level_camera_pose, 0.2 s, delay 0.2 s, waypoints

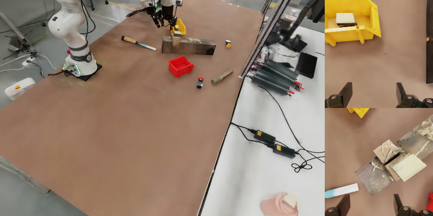R 75 663 1211, 6 99 14, 83 3 -56, 68. L 15 746 1399, 46 88 8, 18 0 -98, 68. Camera 870, 5 80 60, 100 -6 0
R519666553506599514583503444068 L504686600546588508518500402068

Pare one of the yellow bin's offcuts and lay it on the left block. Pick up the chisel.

R515666553509599513573502432068 L513686607542590510523500403068
